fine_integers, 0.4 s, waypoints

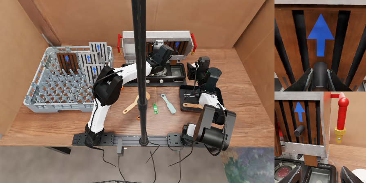R 373 -290 241, 97 18 -15, 18 -98 -1, 42. L 465 -90 233, 91 -1 -42, 0 -100 1, 16. Camera -196 12 880, 52 1 -86, 1 -100 -1
37252,-29029,24149,-22812,-2014,-19578,4152,46520,-8985,23259,26405,44,16787,1634

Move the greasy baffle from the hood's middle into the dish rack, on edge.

37240,-28985,24188,-22885,-2009,-19601,4180,46701,-9002,22266,26704,-304,16698,0
